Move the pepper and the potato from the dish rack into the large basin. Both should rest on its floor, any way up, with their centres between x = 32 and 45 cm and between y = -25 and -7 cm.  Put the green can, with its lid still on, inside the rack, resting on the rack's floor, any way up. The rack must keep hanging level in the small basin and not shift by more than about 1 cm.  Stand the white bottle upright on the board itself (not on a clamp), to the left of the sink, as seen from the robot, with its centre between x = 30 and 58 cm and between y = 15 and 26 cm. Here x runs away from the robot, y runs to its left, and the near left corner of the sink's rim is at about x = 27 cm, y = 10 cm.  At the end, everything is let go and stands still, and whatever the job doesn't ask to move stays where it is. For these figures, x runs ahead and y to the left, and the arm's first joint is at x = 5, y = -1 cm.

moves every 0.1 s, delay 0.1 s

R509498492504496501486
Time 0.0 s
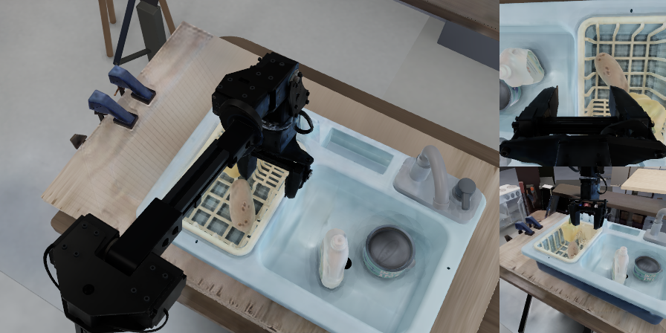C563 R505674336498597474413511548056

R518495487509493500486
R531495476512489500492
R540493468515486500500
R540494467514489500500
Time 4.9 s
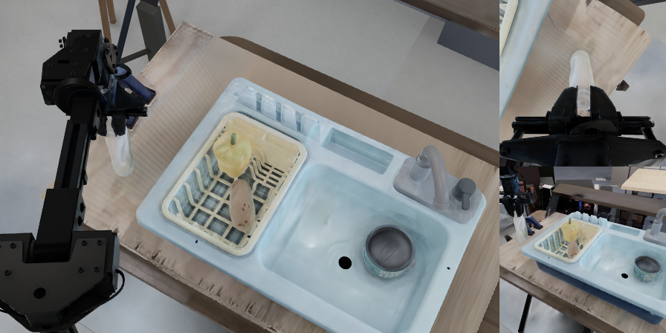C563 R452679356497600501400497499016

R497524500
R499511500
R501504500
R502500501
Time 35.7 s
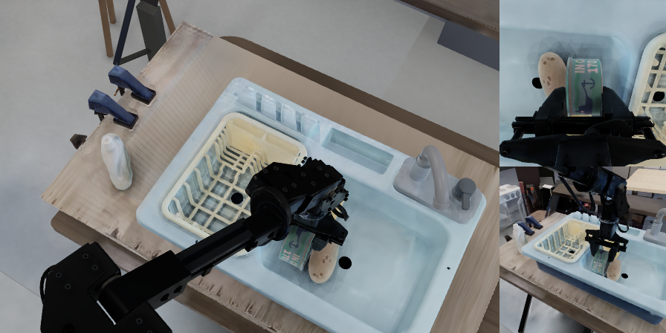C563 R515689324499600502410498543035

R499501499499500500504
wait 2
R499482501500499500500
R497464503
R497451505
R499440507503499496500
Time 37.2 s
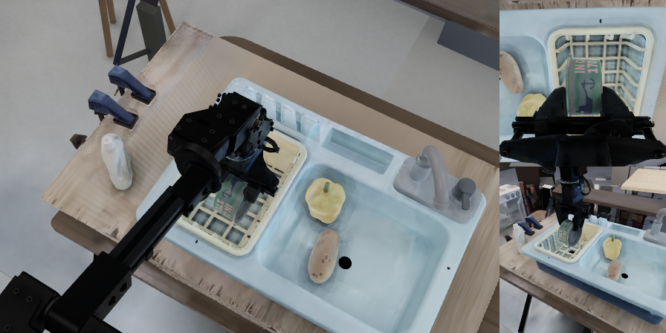C563 R494675334499600501414498550035

R490534504
R493523503
R496509504
R497502503
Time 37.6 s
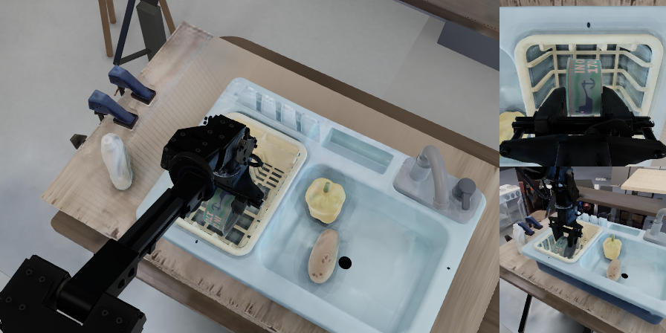C563 R491687335498600500413498550035

R497500503
R497500503
R498500503
R497500503
R498500502
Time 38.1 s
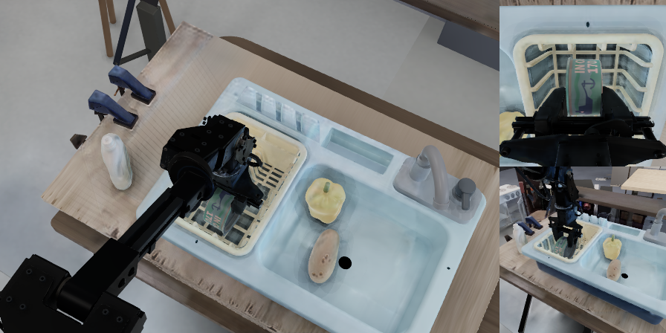C563 R491687335499600500413499550035

R498500502
hold
hold
hold
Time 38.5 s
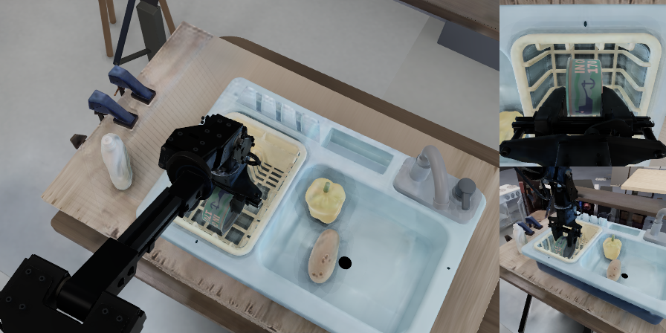C563 R490687336499600501413499550035

hold
hold
R501500500500500500515
R501500500500500500515
R500500500500500500510
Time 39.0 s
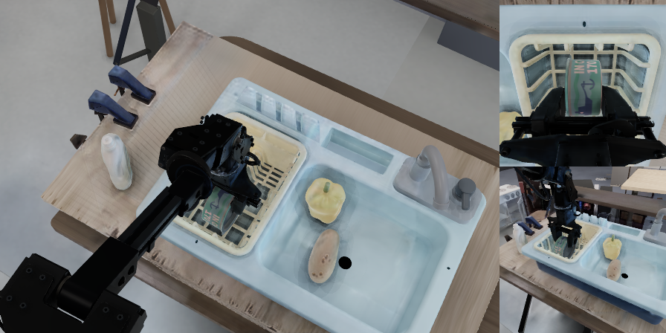C563 R490688336499600500413499549044

R501498499
hold
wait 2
R501483500
R501466501502500499500
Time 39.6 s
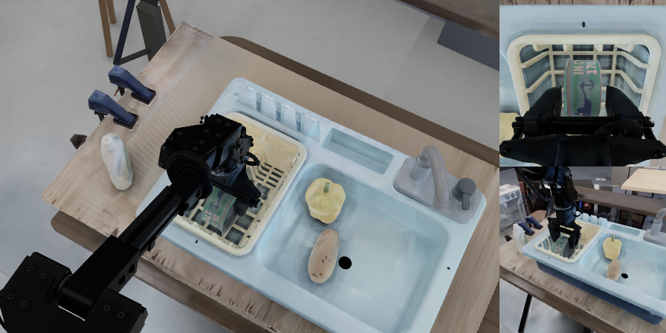C563 R490688336498600499413499549049

R500451499
R498442495
R496449494502500499507
R496458494502500499507
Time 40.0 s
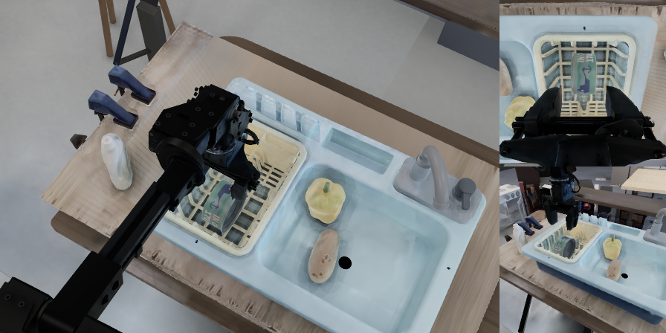C563 R489670334498600499413499549051

R497477497
R499491500
R499498499
R499499499
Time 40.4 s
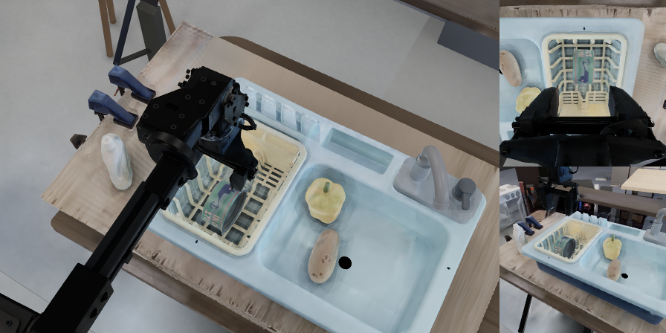C563 R489662333499600501413499549056

R499498499
hold
hold
hold
hold
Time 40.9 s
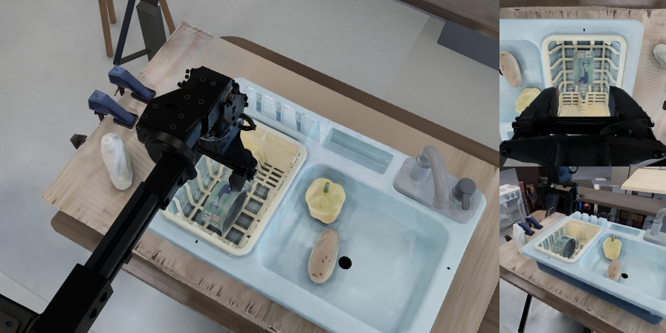C563 R489662333499600501413499549056

hold
hold
hold
hold
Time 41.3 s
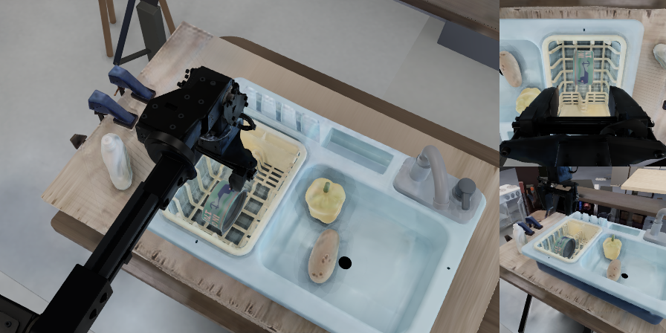C563 R489662333499600501413499549056

hold
hold
hold
hold
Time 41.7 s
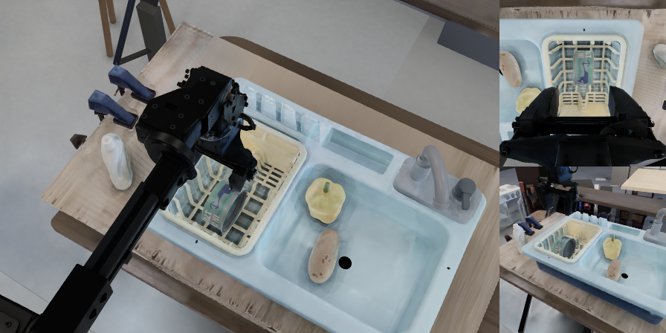C563 R489662333499600501413499549056

hold
hold
hold
hold
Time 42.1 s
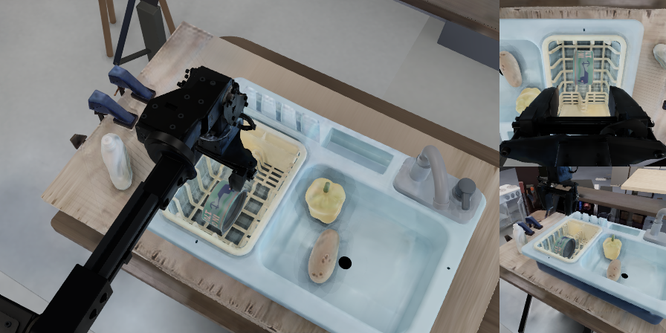C563 R489662333499600501413499549056

done
